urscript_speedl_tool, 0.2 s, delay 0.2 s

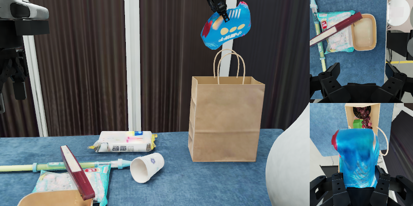R 200 12 810, 50 86 0, 5 -3 100, 53. L -287 167 502, 1 100 -3, 4 -3 -100, 85. Camera 462, 0 32 95, 100 0 0

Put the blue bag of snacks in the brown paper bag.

speedl(in_tool([-0.005, 0.031, -0.003, 0.00, 0.00, -0.09]), a=5) # right
rq_move(97) # right
speedl(in_tool([0.000, 0.000, 0.000, 0.00, 0.00, 0.00]), a=5) # left
rq_move(0) # left
